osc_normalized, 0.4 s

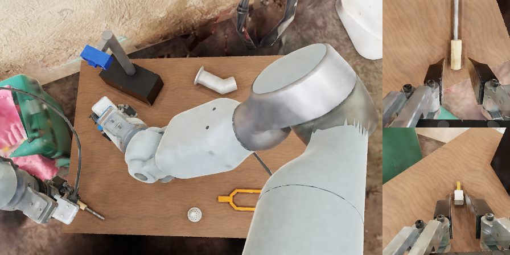R 421 119 114, 51 56 -66, 76 -65 3, 18. L 189 172 128, -4 -9 -100, -89 46 0, 26. Camera 147 -199 967, 26 11 -96, 3 -99 -11

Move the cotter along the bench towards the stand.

[-0.009, -0.010, -0.014, 0.103, -0.098, -0.003, 0.64, -0.004, 0.000, -0.072, 0.002, -0.003, -0.003, 0.50]
